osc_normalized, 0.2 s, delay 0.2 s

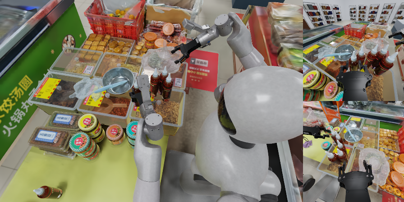R 255 -434 400, 75 28 -59, 36 -93 1, 71. L 397 -197 372, 47 -81 -34, -87 -50 0, 41. Camera 245 245 992, 11 -54 -84, -98 -21 1

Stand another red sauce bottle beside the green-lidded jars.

[0.000, 0.000, 0.000, 0.000, 0.000, 0.000, -1.00, 0.033, -0.053, -0.019, 0.000, 0.000, 0.000, -0.11]
